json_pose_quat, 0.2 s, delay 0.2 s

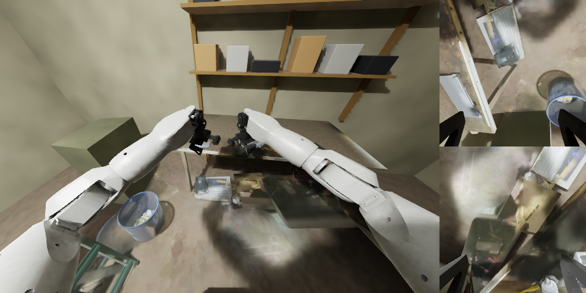R 739 -90 121, 4 -9 -100, 90 43 0, 89. L 687 155 176, 24 -5 -97, -91 33 -25, 90. Base. Camera 154 61 595, 79 0 -61, 0 -100 0
{"right": {"position": [0.739, -0.090, 0.121], "rotation": [0.041, 0.533, 0.845, -0.025], "gripper": 0.089}, "left": {"position": [0.687, 0.155, 0.176], "rotation": [0.084, -0.572, 0.811, -0.093], "gripper": 0.090}, "base": [0.000, 0.000, 0.000]}

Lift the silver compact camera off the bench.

{"base": [0.019, -0.006, 0.000]}
